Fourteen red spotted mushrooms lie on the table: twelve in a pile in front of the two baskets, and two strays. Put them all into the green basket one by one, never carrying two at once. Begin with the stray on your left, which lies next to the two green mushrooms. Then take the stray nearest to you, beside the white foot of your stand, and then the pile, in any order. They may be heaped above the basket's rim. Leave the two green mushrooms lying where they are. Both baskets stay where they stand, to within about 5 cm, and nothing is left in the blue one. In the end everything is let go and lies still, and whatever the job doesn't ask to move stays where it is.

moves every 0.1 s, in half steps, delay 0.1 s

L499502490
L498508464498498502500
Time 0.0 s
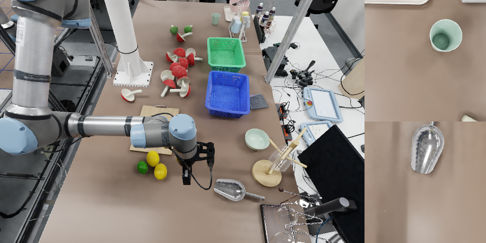C555 R516699323509599494493494400088 L551704732505600498497499400088

L493518424499494506500
L484530375497490510500
L470542326498486514500
L453552284496482519500
L431558250497480523500
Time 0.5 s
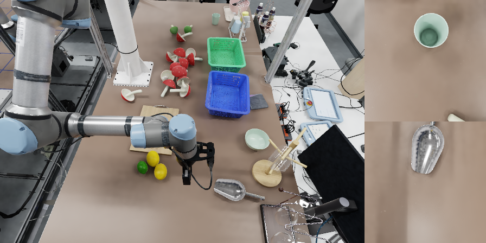C555 R516699323509599494493494400088 L550708719501600498501498400088

L441546299498484518500
L421546288498482520500
L400544280499480522500
L376544265499478524500
L396534313498482520500
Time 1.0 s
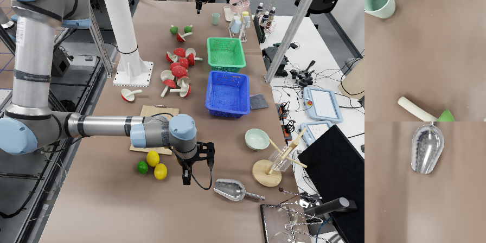C555 R516699323509599494493494400088 L539715686491600496511497401088

L382530316499482522500
L375524327499484522500
L370518336501484522500
L379514355500486520500
L403508388502488516500
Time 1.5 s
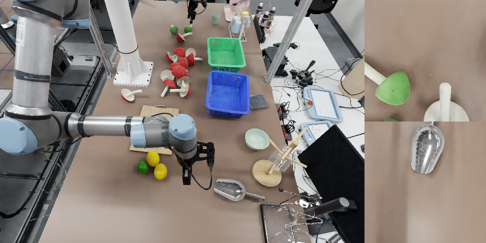C555 R516699323509599494493494400088 L521720658480598494521498402088

L433504425501492510500
L461502456501494506500
L479500476
L490500487
L495500493
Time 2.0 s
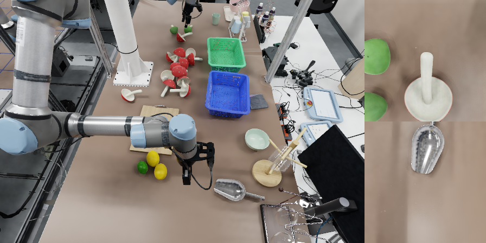C555 R516699323509599494493494400088 L511721647475597494525500403088

L497498494
L500498496
hold
hold
hold
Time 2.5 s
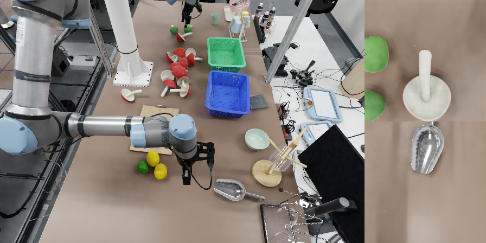C555 R516699323509599494493494400088 L511721646475597494526500403088

hold
hold
L511504507500500500464
L521508512500502500464
L532510516500500500464
L532510518
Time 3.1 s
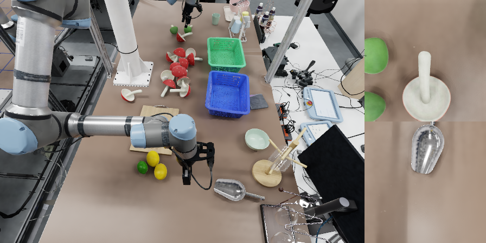C555 R516699323509599494493494400088 L512721647475597494525500403083

L534512518500500500474
L537514520500500500488
L539516522
L534514518
L528522517
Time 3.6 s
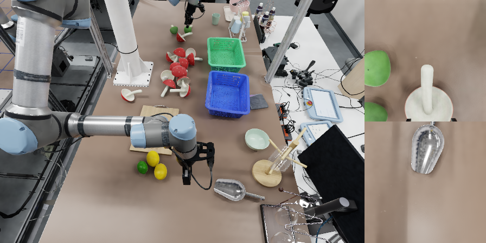C555 R516699323509599494493494400088 L517723649475597494525500403052

L522530514
L517538512
L513534509
L507536505
L500540502
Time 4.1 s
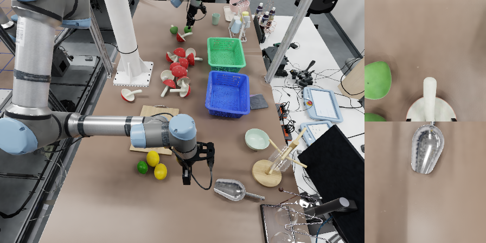C555 R516699323509599494493494400088 L520727651475597494525500403052

L494544501
L494540501
L492542499
L490544501
L488546499
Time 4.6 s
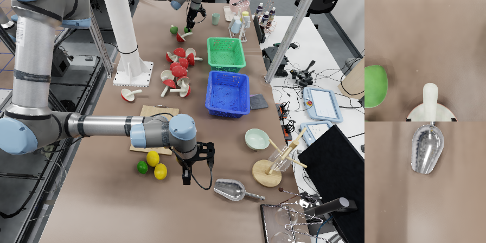C555 R516699323509599494493494400088 L520732651475597493525500403052

L488540501
L488542501
L488544501
L488546499
L488542499
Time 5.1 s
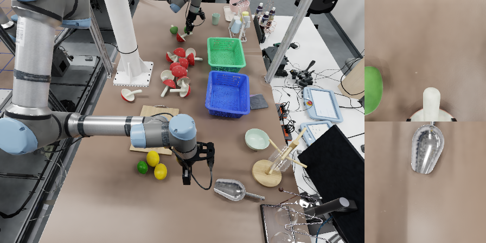C555 R516699323509599494493494400088 L519739651475597493525500403052

L488538499
L490536499
L492526501500500500460
L494520501500500500460
L496512500500500500460
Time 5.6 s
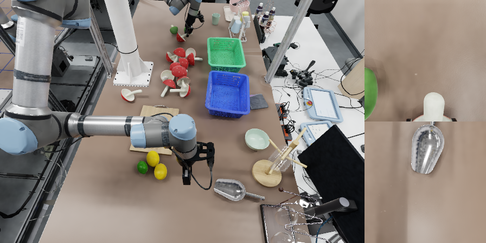C555 R516699323509599494493494400088 L517744651475597494525500403052

L498508500
L498506500500500500460
L498506502500500500472
L498498502500500500481
L498490502500500500481
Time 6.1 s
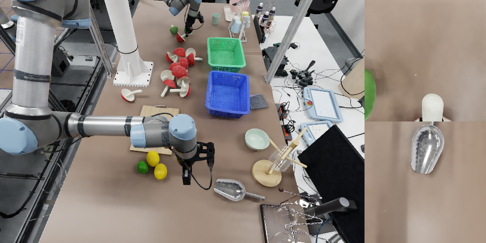C555 R516699323509599494493494400088 L517745650475597493525500403019

L498476500500500500481
L500464500
L502456500
L502452500
L506450497
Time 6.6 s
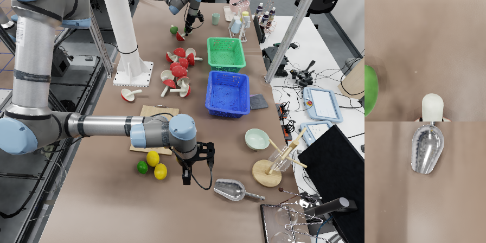C555 R516699323509599494493494400088 L517742650475597493525500403019

L507448495
L509448495
L511450493
L515450490
L518452486
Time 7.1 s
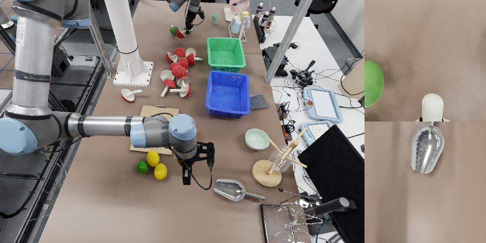C555 R516699323509599494493494400088 L518735650475597494525500403019

L520452486
L518458486
L515468488
L509478493
L506486495
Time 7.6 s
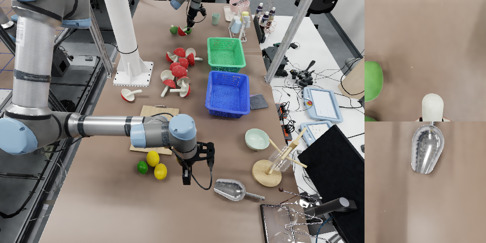C555 R516699323509599494493494400088 L520729648475597494525500403019

L504492498
L502494498
L502496500
L502496500
hold
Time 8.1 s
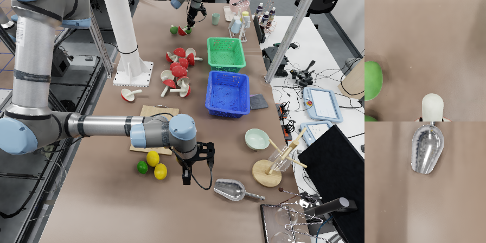C555 R516699323509599494493494400088 L521728648475597494525500403019

hold
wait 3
L511500493502494500490
L541498475510482501490
L585490450520462500490
L630474421530442499490
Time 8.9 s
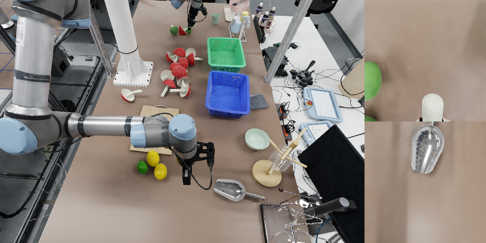C555 R516699323509599494493494400088 L522727646475597494527501404019

L667450392540424497490
L685422372546410495490
L687392360550404494490
L640408391538426494490
L623394395536430494490
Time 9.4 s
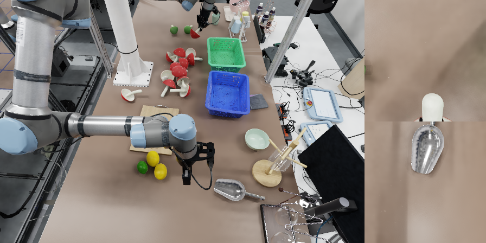C555 R516699323509599494493494400088 L546720630477597504561518423019

L598396408532440494490
L576410425526450495490
L552434448518464496490
L531458468512478497490
L516478484506488497490
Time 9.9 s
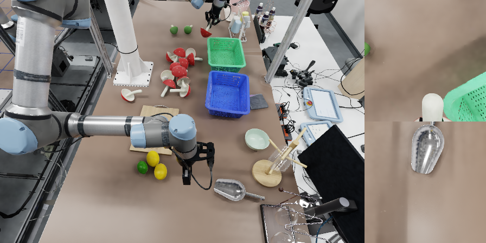C555 R516699323509599494493494400088 L560706617477597512581525447019

L509490493504494500490
L506496497
hold
hold
hold
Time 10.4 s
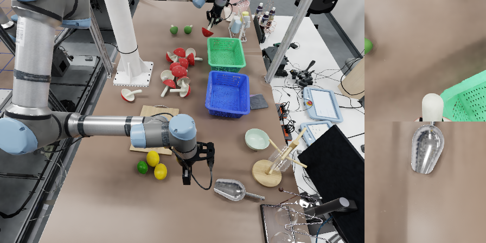C555 R516699323509599494493494400088 L562704616477597513583526451019

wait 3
L509502493500502500490
L519502488500506500490
L528504481500508500490
L535504476500510500490
L537504474500510500490
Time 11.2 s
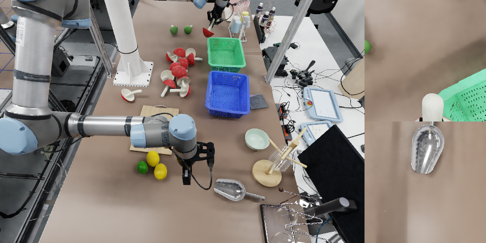C555 R516699323509599494493494400088 L564704615477596514582527450019

L532502478500508500490
L532506478498508500490
L532510478498508500490
L533512476498510500490
L535514474500510500490
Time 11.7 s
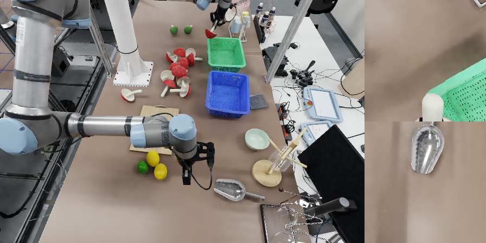C555 R516699323509599494493494400088 L569705612478596515580526446019

L537516474500510500490
L530514478500508500490
L526518479500508500490
L526522477500510500490
L526528477500510500490
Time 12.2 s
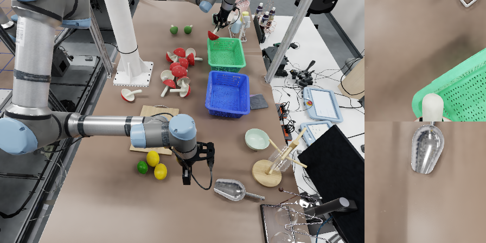C555 R516699323509599494493494400088 L574707609479596515578526443019

L528530477500510500490
L527532475500512500490
L522526479500508500490
L520530482500508500490
L518534484500508500490
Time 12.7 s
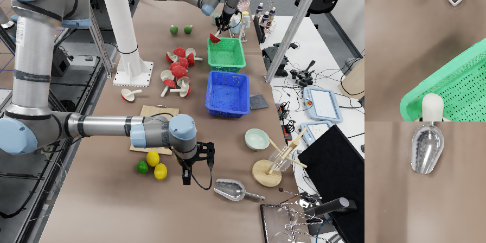C555 R516699323509599494493494400088 L578711606480596517575526439019

L516538484500510500490
L518542482500510500490
L518542482500510500490
L512534484500508500490
L511536487
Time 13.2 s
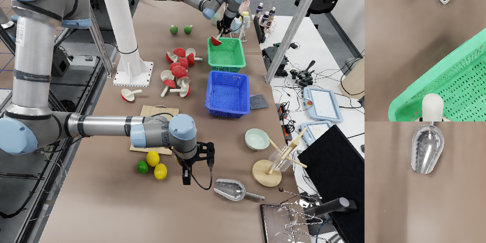C555 R516699323509599494493494400088 L581716604481597518573526436019

L509538489
L509544489
L509546489
L509548489
L505538489
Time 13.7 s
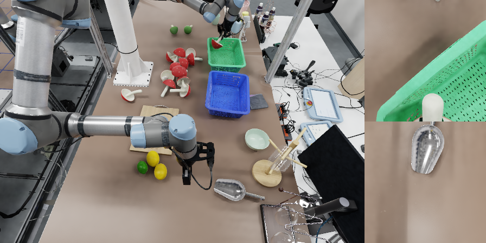C555 R516699323509599494493494400088 L583722603481597518571526435019

L503540492
L501542492
L501546494
L501548494
L501550494
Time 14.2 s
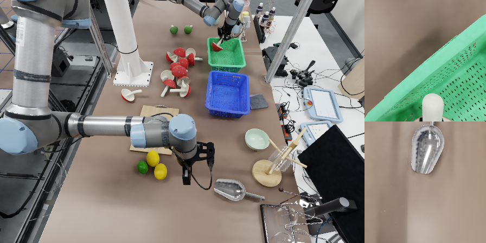C555 R516699323509599494493494400088 L584728602481597518571526435019

L501540494
L499536494
L499534494
L497530494
L498528496
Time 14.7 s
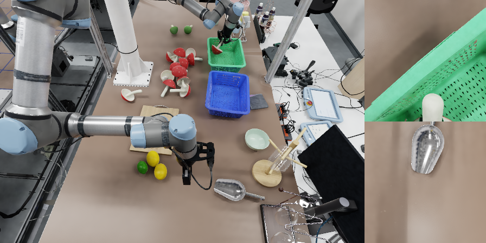C555 R516699323509599494493494400088 L585734602481597518571526435019

L498520496498500500533
L498514496498500500533
L498508496498500500533
L496504496500500500533
L496494496500500502528
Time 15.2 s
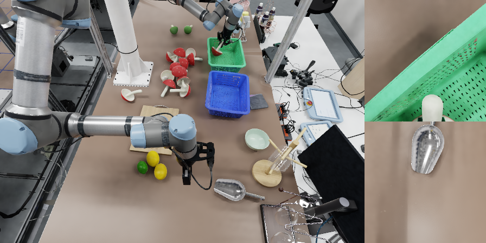C555 R516699323509599494493494400088 L585736601481597517572526435031

L498486496500500502513
L498472498
L500462496
L502452498
L502448500
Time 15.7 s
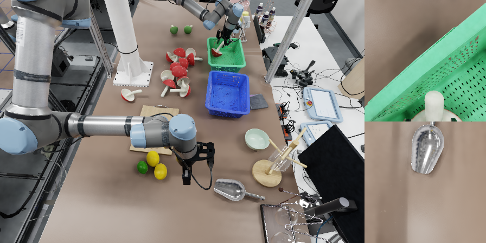C555 R516699323509599494493494400088 L584734601480596518571527435052

L496448504
L493448507
L491454511
L493466511
L495476509
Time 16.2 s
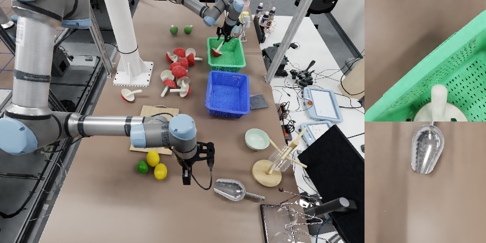C555 R516699323509599494493494400088 L584727601480596517571526435052

L499486506
L500492504
L500494504
L500496504
L500496504
hold
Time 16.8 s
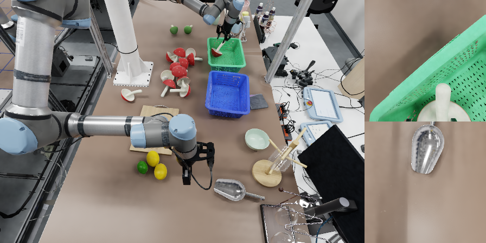C555 R516699323509599494493494400088 L583725602480596517571526435052

hold
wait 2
L498500504500502498500
L490496519496506496500
L477488543493512495500
L458476569489518493500
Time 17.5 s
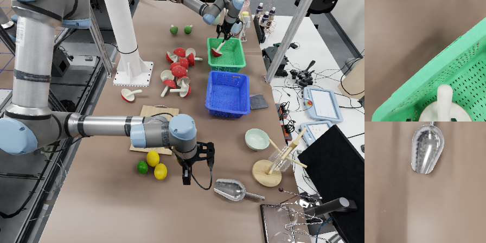C555 R516699323509599494493494400088 L583725603481597517571526434052

L436462594485526490500
L414444613481532488500
L394428625478536486500
L376410627478538484500
L361398623478538482500
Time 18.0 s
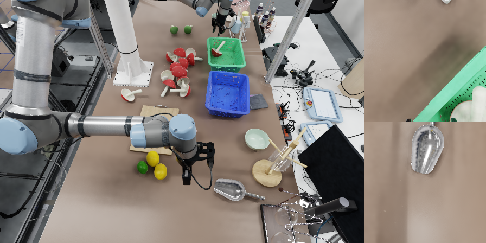C555 R516699323509599494493494400088 L573718617488599511562516424052

L356390613480538482500
L360392597482534484500
L376402577484530486500
L403422553489522489500
L435448534493514493500
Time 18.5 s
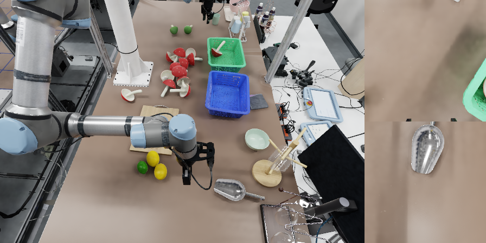C555 R516699323509599494493494400088 L553703634497600502548503412052

L462468518496508496500
L481484508
L490492503
L496498500
hold
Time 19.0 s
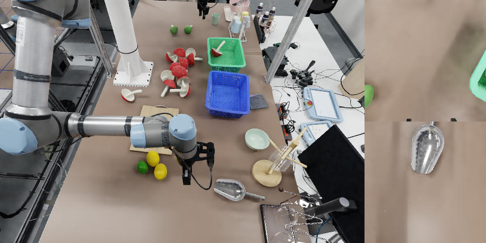C555 R516699323509599494493494400088 L547698637500600500544500410052

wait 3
R501502508
R501508530498500502500
R500518566494498505500
R497530611491496507500
R490540658487494508500
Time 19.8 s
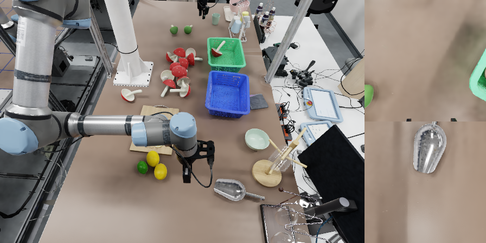C555 R516699327508599493493494400088 L546698637500600500544500410052

R479548702487494508500
R463552740487492508500
R466540695491494505500
R450538715492494503500
R428534734494492503500
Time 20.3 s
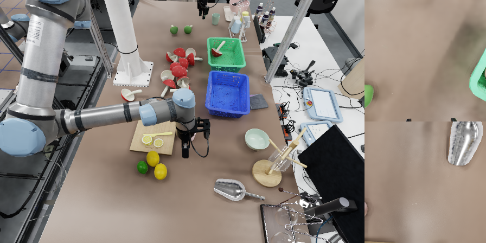C555 R513706355504599487496487401088 L546698637500600500544500410052

R404528765498492500500
R416520713500494500500
R397510723504494500500
R381498725508496499500
R402494676508496499500
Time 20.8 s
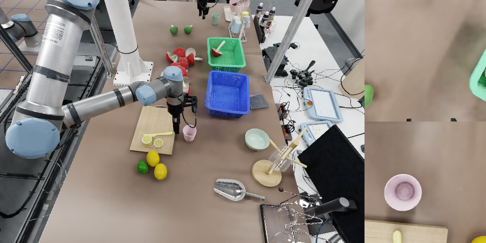C555 R501710389504599485500485401088 L546698637500600500544500410052

R386484684510498499500
R378476681514498500500
R370466682516500502500
R371460670518502502500
R386460642517502504500
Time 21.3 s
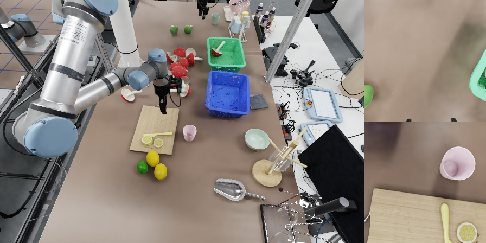C555 R484708417505599491501491400088 L546698637500600500544500410052

R413466605514502502500
R441476567508502503500
R466484538
R482492520
R491496509
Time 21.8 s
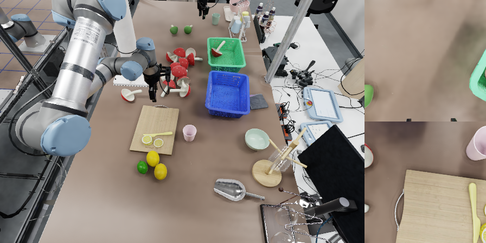C555 R471704432503600497500497400088 L546698637500600500544500410052

R496498504
hold
R495504509
R483520526
R464542554498498500500
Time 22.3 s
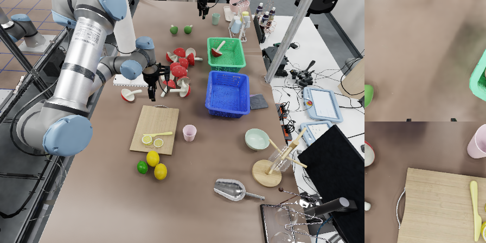C555 R470704433503600497500497400088 L546698637500600500544500410052

R435566586496498502500
R403586616496496502500
R367598642496496502500
R333598660498496502500
R362576627
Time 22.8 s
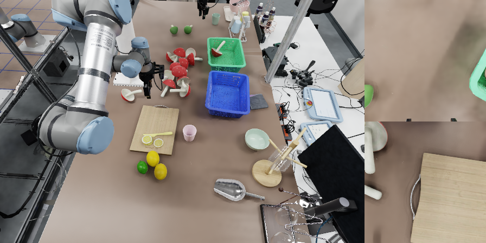C555 R460713447502600496501496400088 L546698637500600500544500410052

R342566629502496502500
R331554624504496504500
R319544622506496503500
R326534611508498503500
R357522585506498503500
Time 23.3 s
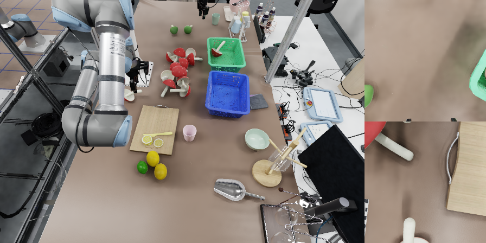C555 R435723467501600497503497400088 L546698637500600500544500410052

R402512556
R441508531
R470504516
R485504508
R494504503
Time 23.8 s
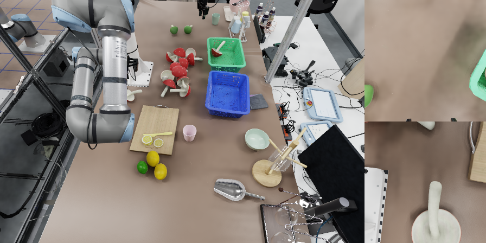C555 R421725476500600500504500400088 L546698637500600500544500410052

R498504500
hold
hold
hold
hold
